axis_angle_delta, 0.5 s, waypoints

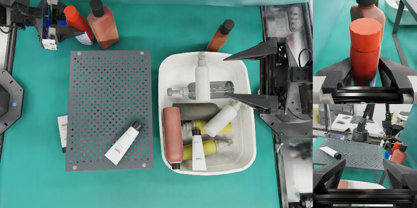R 7 -184 285, 2 100 -5, 99 -1 17, 65. L 222 190 98, 2 -97 -26, -100 -2 0, 33. Camera -127 -8 691, 18 -5 -98, 0 -100 5

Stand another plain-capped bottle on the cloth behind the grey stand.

right position: -1.3 0.8 -0.9; rotation: -0.63 -0.66 0.41 7.9
left position: 0.0 0.0 -0.1; rotation: -0.41 -0.66 0.63 0.3; gripper: 5.0
